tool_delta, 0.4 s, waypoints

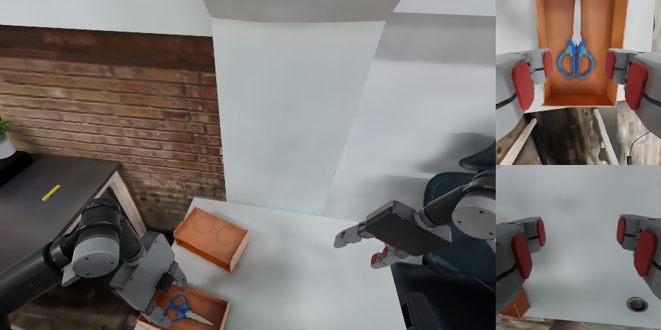R 344 698 356, -20 96 20, 87 27 -42, 106. L -212 770 230, 13 99 -6, -34 -1 -94, 80. Base. Camera 845, 1 68 73, 100 -1 0

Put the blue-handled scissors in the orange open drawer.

R500500500500500500499 L487518449500501501526 B500500500
